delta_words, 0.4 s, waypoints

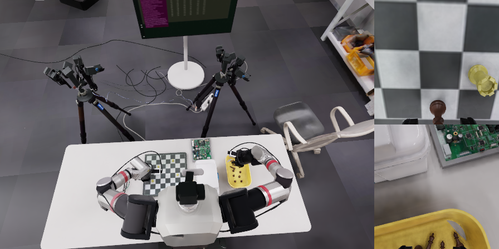R 323 1346 451, -51 85 13, 22 -1 97, 30. L -301 1440 365, 0 100 0, 10 0 -99, 29. Camera 1497, -1 88 48, 100 1 0

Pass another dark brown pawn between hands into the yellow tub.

R left 2 up 4 near 24 tipaway 3 cw 1 tipleft 15 L down 10 tipaway 0 close 29
